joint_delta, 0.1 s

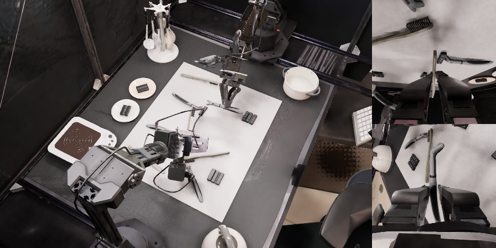R joints 2 -5 51 -46 -7 106, -32 -61 102, -12 76 -64, 52 -50 -69, 10. L joints -3 1 48 74 12 87, 35 75 60, 21 -62 -76, 94 33 -1, 3. Camera -244 589 989, 27 -49 -83, -88 -48 0

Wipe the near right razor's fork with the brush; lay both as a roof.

R433533516382394628490 L500500500500500500497
